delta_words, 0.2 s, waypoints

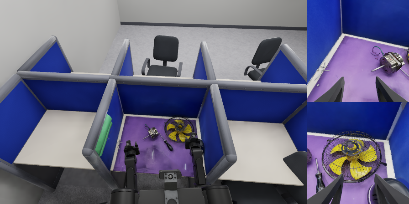R 272 1113 586, -6 46 88, 100 0 7, 48. L -159 1120 544, -4 37 93, 98 -15 10, 49. Camera 1304, 0 76 65, 100 0 0

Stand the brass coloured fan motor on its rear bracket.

R left 9 down 11 away 28 tipnear 6 cw 1 close 43 L right 11 down 9 away 11 ccw 5 tipright 8 close 19
